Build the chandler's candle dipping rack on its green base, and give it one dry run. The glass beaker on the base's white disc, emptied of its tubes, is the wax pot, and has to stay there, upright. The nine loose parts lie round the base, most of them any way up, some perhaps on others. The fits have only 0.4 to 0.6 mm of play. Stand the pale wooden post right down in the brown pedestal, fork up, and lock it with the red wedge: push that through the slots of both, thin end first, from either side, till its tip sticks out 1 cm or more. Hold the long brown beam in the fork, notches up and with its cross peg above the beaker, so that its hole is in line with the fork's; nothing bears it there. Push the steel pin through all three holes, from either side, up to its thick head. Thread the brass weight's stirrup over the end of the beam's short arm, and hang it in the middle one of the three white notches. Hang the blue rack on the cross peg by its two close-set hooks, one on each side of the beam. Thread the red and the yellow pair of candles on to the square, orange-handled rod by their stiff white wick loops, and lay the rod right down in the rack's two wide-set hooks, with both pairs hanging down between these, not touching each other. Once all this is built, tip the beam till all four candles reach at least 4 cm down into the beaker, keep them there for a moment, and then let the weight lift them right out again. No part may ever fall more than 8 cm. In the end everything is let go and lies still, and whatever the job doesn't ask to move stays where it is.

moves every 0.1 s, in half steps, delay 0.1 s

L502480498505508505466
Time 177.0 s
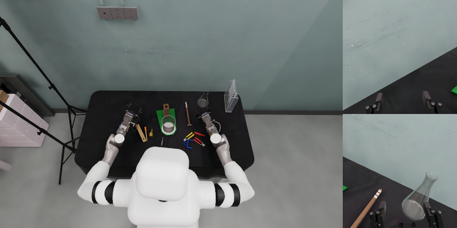C558 R558783440472512595590468531070e596758300 L445779441534504594589531467071e400762302

L501458494507514511467
L499434492512520519479
L503422490515526522495
L501422488515526526500
L499426488514526529500
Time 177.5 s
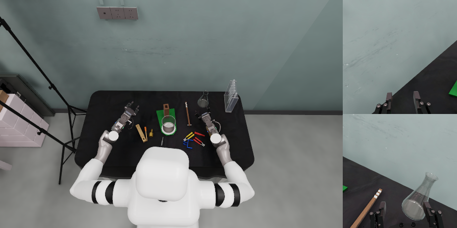C558 R558783440472512595590468531070e596758300 L446767439549502587577545455038e393756303

L500430486512526529500
L498432486512526529500
L502438484512526529500
L500440484512524529500
L504446479508526529500
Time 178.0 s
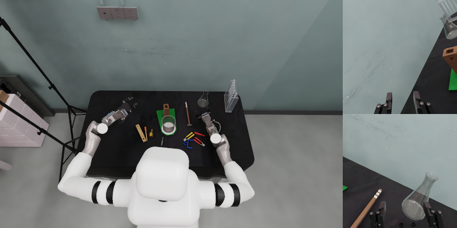C558 R558783440472512595590468531070e596758300 L447752435568510573550567445038e383745306

L503452477506526530500
L505462473506528530500
L505472471503528528500
L501488474499526528500
L503500471495526527500
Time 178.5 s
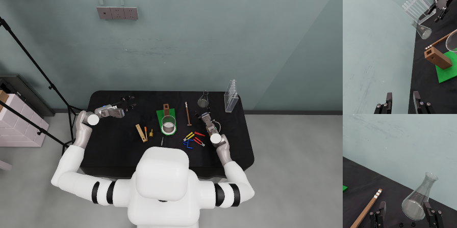C558 R558783440472512595590468531070e596758300 L449743428579525556519577439038e379736311

L503514473493526527500
L503524475493524525500
L506534479491524525500
L506542479489524527500
L504544483489522529500
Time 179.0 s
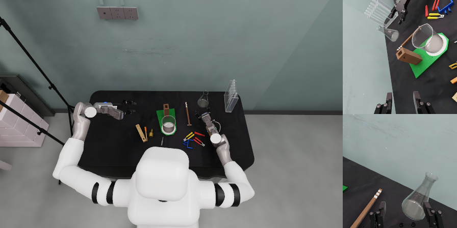C558 R558783440472512595590468531070e596758300 L450750419580551532481571432038e381732319

L504546483489522529500e511472541
L504546485489522529500e511466543
L501550488488520534500
L503548490490520533500
L507546489490522531500
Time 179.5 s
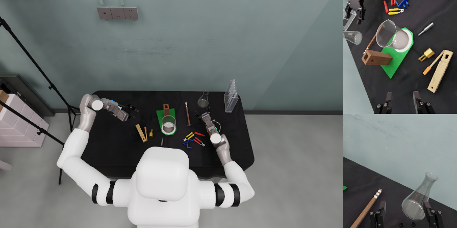C558 R558783440472512595590468531070e596758300 L451764415566574510450554432038e385726330

L501550490490522533500
L497552490490520533500
L497552490490520533500
L497556490490522533500e545442553
L497560492488522534500
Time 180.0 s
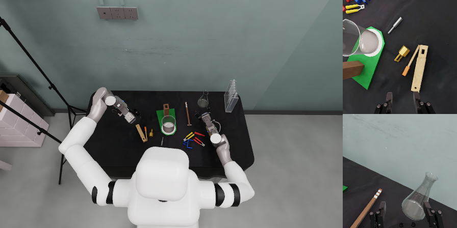C558 R558783440472512595590468531070e596758300 L452777411543590492425530441038e392713341

L495562493488520536500
L498538496494512521500
L498532496496508515500
L496536497496508515500e535486522
L501536494495510513500e539484523
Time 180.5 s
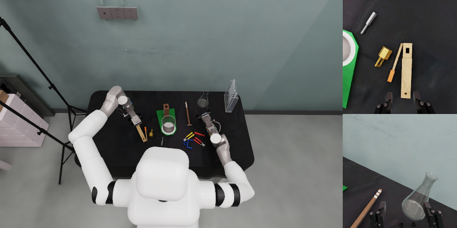C558 R558783440472512595590468531070e596758300 L451789410522596481414509449038e403707351

L496528498495506513500
L496520498497504508500
L502518498498504504500
L498518498e517484508
L500518496498502502500e521478510
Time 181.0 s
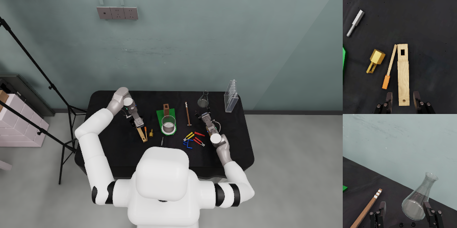C558 R558783440472512595590468531070e596758300 L452795409515596477412502453038e409706354

L490514499499502508500
L496514500
L502512500
L500508498e513488505
Le511486505
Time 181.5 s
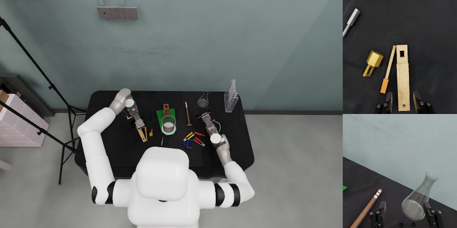C558 R558783440472512595590468531070e596758300 L452799408512596477411500454038e412704355

L494500501
hold
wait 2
L502514496
L503528494
L503524492
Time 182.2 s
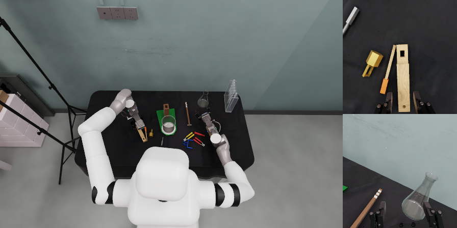C558 R558783440472512595590468531070e596758300 L452800408512597477411500454038e413702356

L501522492e513500505
L499520494e513500505
L495518495
L500516496
L501516494
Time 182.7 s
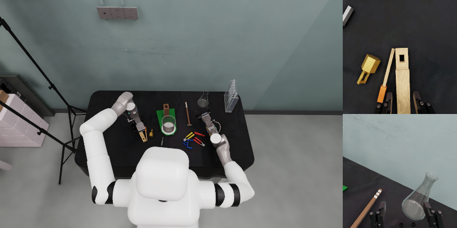C558 R558783440472512595590468531070e596758300 L452805407512597477411500454038e415703356

L500516496
L502516496
L502514496
L500506498500502502462
L498502500500502502462
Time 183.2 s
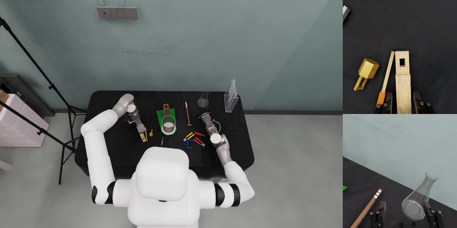C558 R558783440472512595590468531070e596758300 L453808406511597477411500455031e415705357

L500502500498500500475
L498502500498498500477
L498502500500500500477
L498500500500500500476
hold
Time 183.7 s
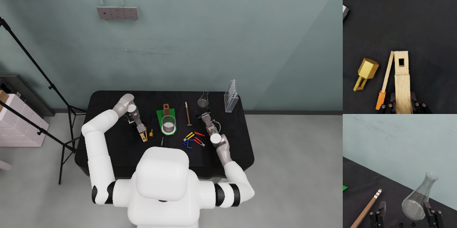C558 R558783440472512595590468531070e596758300 L453808406511597476411499455024e416705357

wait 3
L500484500
L500468500
L502458502
L502458504
L502474504
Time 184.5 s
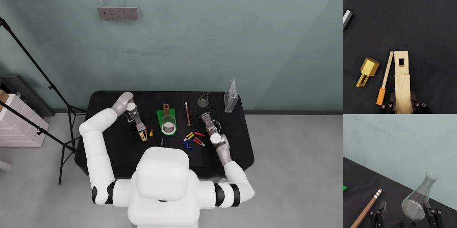C558 R558783440472512595590468531070e596758300 L452803406511596476411499455024e414702356

L502488504
L504496500
L502496500
hold
hold
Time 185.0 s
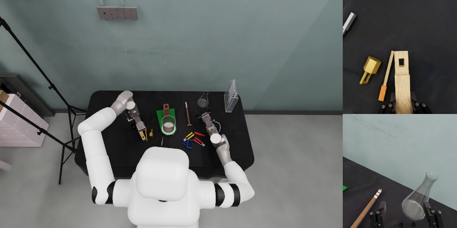C558 R558783440472512595590468531070e596758300 L452801406511597476411499455024e413700356

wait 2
L502486500
L502470500
L505458505508508497490
L509456509513516494490
L518458512519522492490
L524462515525526491490
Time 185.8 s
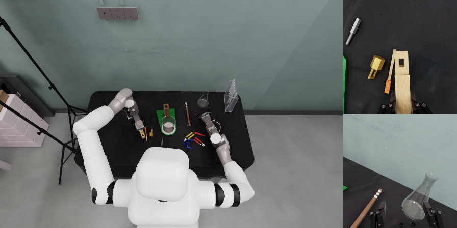C558 R558783440472512595590468531070e596758300 L454793407512598482408504462024e410695354

L528462515525528491490
L530462514525530489490
L532462516525530489490
L532462516525528489490
L534460518525528489490
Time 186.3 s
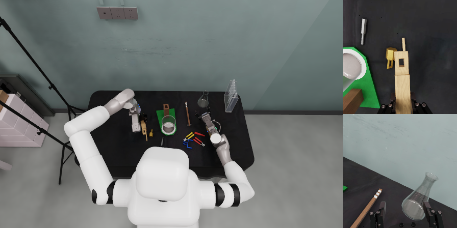C558 R558783440472512595590468531070e596758300 L460784411517599499402517487024e404690350

L534460518525528489490
L536462518525530489490
L538462518523530489490
L539464519523528489490
L539466519525528491490
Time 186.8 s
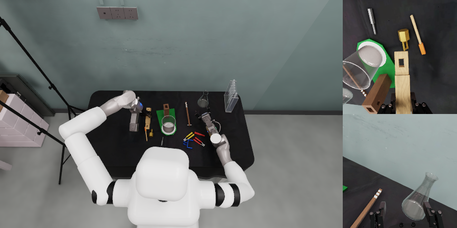C558 R558783440472512595590468531070e596758300 L470773418530594518406526522024e400690347

L538468518525528491490
L541466519523528489490
L539468519523528489490
L539470521525528489490
L537472522525528489490
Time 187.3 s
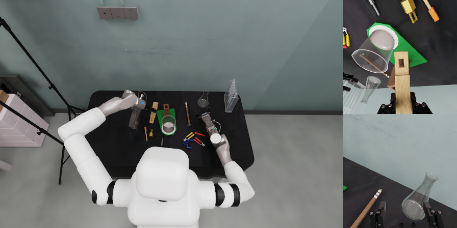C558 R558783440472512595590468531070e596758300 L479765423542586528416525549024e398692347

L539472519523528489490
L535474522523526491490
L537476522525526491490
L537478520523528491490
L533482520523528491490
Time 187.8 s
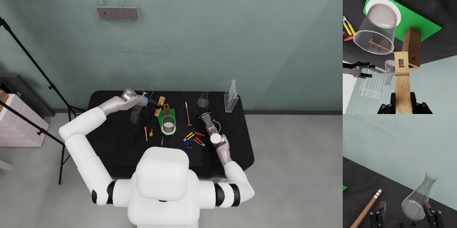C558 R558783440472512595590468531070e596758300 L490756429560573534437516576024e399693347

L531486522525528491490
L528490519523528491490
L528492517523528491490
L526492519525526493490
L524496517523526493490
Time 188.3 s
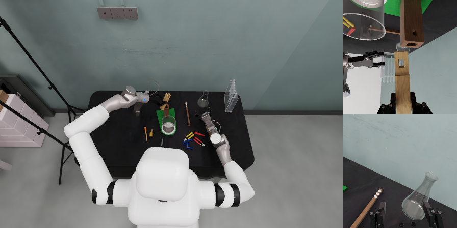C558 R558783440472512595590468531070e596758300 L497751433574560532458503591024e403694350

L524498515521526491490
L513504510514516496490
L509512509512514497490
L511512507514516496490
L509516507510512497490
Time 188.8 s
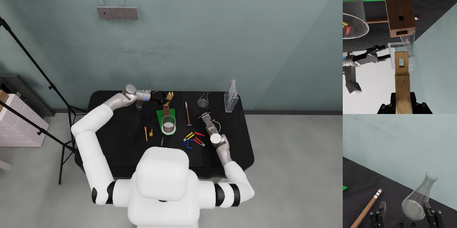C558 R558783440472512595590468531070e596758300 L503749436584549525478487597024e408698354

L506516503506506499490
L502520504504504500490
L502520502
L500522500
L502514500
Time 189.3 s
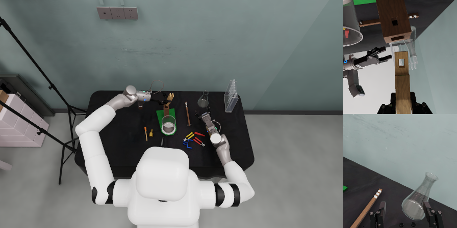C558 R558783440472512595590468531070e596758300 L504752437586546523483483597024e411701355

L502508500
L500506500
L500506500
L500506500
L500506500
hold
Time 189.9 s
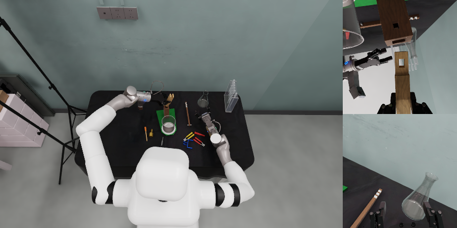C558 R558783440472512595590468531070e596758300 L504754437586546523483483597024e412701355

hold
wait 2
L500504500500502500505
L498508500
L498510500
L498510500500500502500
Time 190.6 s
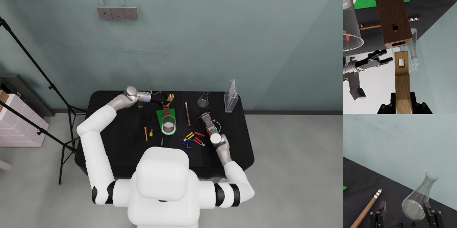C558 R558783440472512595590468531070e596758300 L504755437586546523484483597024e412702355

L498510500
L498510500
L500506500
hold
L502500500
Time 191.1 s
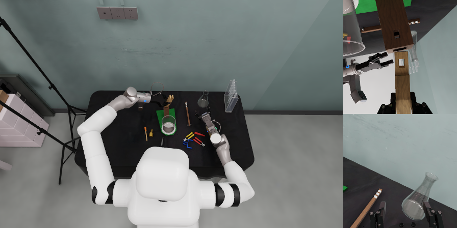C558 R558783440472512595590468531070e596758300 L504757437585547522484482597024e412703356

L504500498
L503500496
L503500496
L504498498
L504498498
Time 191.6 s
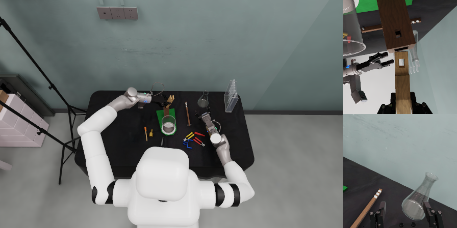C558 R558783440472512595590468531070e596758300 L505757437586547522484482597024e413703356

L500498502494498499500
L499500508488498499500
L497500512484500498500
L499500512484500498500
L498500514486498498500
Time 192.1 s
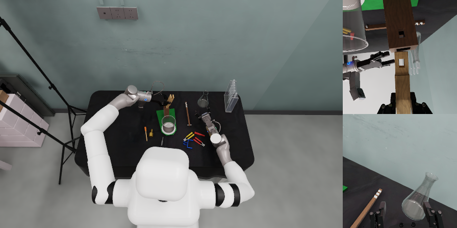C558 R558783440472512595590468531070e596758300 L504757438586548518484491598024e416704357

L498502514485498496500
L493502509493500489500
L488500503500500484500
L484502502502498480500
L482502502502498480500
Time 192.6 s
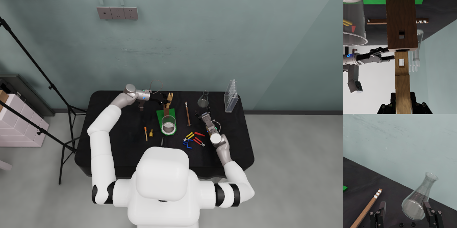C558 R558783440472512595590468531070e596758300 L503757439590541515484499599024e421709358

L482502500502500480500
L482502500502500480500
L488502501501498488500
L494504501
L496504500
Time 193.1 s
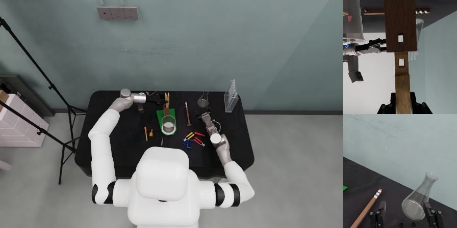C558 R558783440472512595590468531070e596758300 L500757439595527516484500599024e420715357

L496506498
L494510499
L494514499
L494514499
L496514500
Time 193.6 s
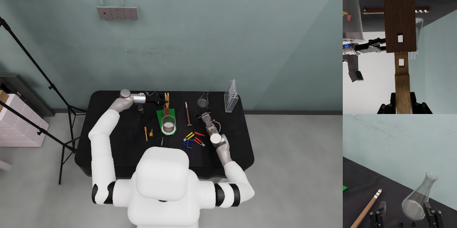C558 R558783440472512595590468531070e596758300 L500757439595526516484499599024e420715357

L496512498
L496512498
L496512498
L496512498
L496512498
L496512498
L496520498498500502507
L494526499
L494532499
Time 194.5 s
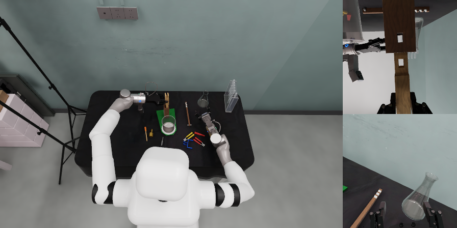C558 R558783440472512595590468531070e596758300 L500757440595525515484499599024e421716357

L492536499
L494530497
L494530497
L494534497498498504500
L494534497
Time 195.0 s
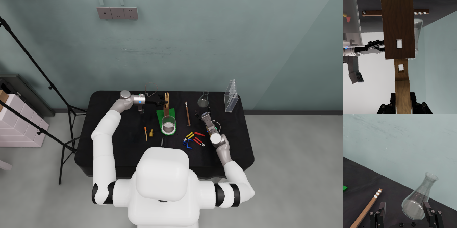C558 R558783440472512595590468531070e596758300 L500760440595525516484499599024e423718357

L496524497
L494524497
L494524497
L494524497
L494524497
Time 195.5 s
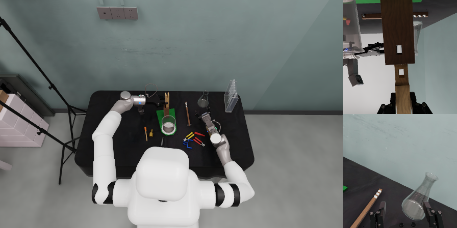C558 R558783440472512595590468531070e596758300 L500761440595525516484498599024e423719357

L494520497
L494520497
L496518497
L496518497
L496518497
L496512497498500502490
L498508496
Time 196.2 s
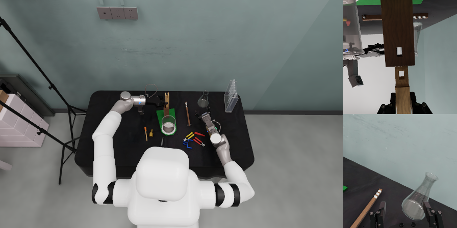C558 R558783440472512595590468531070e596758300 L499762440595525516483498599024e424719357

L498502496
L500498498500502502490
L500492498
L502488500
L506488497505500507490
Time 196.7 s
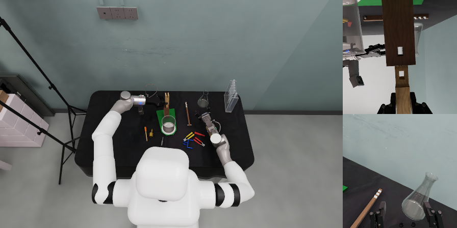C558 R558783440472512595590468531070e596758300 L500762440595526516484498599024e422717357

L503492494510498519490
L505492489513498523490
L505492487513500523490
L505496487511500523490
L503496492511498523490
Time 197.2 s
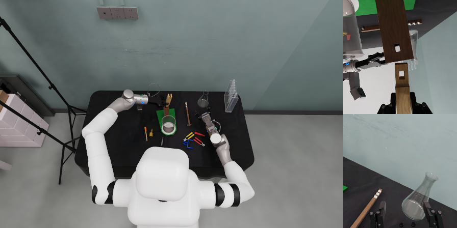C558 R558783440472512595590468531070e596758300 L501761438589541521483486598024e415708356

L501496494506500513490
L500496496
hold
hold
hold
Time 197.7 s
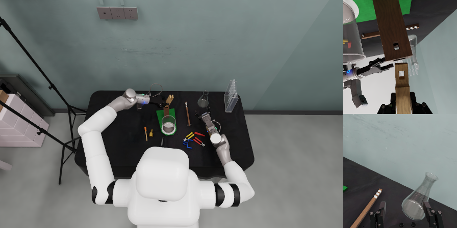C558 R558783440472512595590468531070e596758300 L501761438585547523485481597024e413703356

hold
L498504500500500498505
L498508500
L500510500
L500508500
L502506500
hold
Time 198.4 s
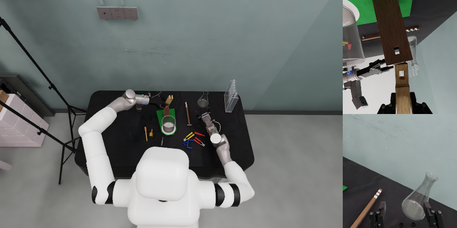C558 R558783440472512595590468531070e596758300 L501763438586547523484481597024e413704356

L504502498
L503502496
L505502493
L505502495
L504500498
